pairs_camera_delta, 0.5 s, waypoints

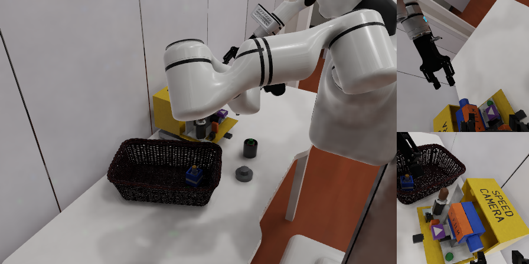R 99 -209 1172, -69 67 27, -56 -73 39, 43. L 100 -94 1012, 2 -2 100, 35 94 1, 56. Camera 731, 0 -81 -58

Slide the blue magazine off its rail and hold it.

R: position x=-3 y=+46 z=+25 rotation rx=+14.6 ry=-23.0 rz=+1.5 grip=+1 | L: position x=+0 y=+0 z=+0 rotation rx=+0.0 ry=+0.0 rz=+0.1
